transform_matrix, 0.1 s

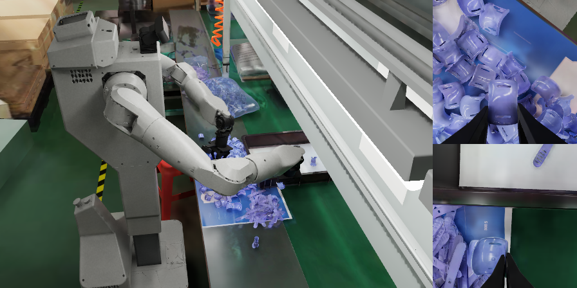R 637 -122 100, -3 37 -93, 100 5 -1, 2. L 368 74 94, -17 -9 -98, -55 84 1, 27. Camera 138 -1529 1304, 11 82 -56, 99 -14 0
right matrix: -0.049 0.998 -0.027 0.637 0.928 0.055 0.369 -0.122 0.370 -0.007 -0.929 0.100; gripper: 0.002
left matrix: -0.818 -0.549 -0.170 0.368 -0.541 0.836 -0.095 0.074 0.194 0.014 -0.981 0.094; gripper: 0.027

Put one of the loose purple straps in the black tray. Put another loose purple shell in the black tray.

right matrix: -0.051 0.998 -0.020 0.634 0.927 0.055 0.370 -0.105 0.371 0.000 -0.929 0.114; gripper: 0.000
left matrix: -0.747 -0.638 -0.188 0.401 -0.620 0.770 -0.150 0.090 0.241 0.004 -0.971 0.105; gripper: 0.012
